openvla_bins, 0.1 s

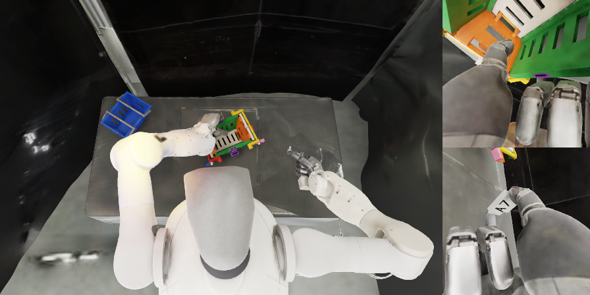R 304 27 1147, -81 -43 40, -41 -7 -91, 36, tips -50 -71 199, -48 -119 200, -25 -77 96, -5 -80 91, 13 -87 82. L 7 -95 1215, 41 19 89, -32 -88 34, 58, tips -52 63 198, -51 132 199, -25 77 98, -4 79 93, 14 85 83. Camera 1210, 0 -32 -95

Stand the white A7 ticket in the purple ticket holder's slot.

117 128 125 119 113 145 0 128 128 128 128 128 128 128 128 128 128 128 128 128 128 128 128 128 128 128 128 128 164 128 128 128 128 128 128 128 128 128 128 128 128 128 128 128
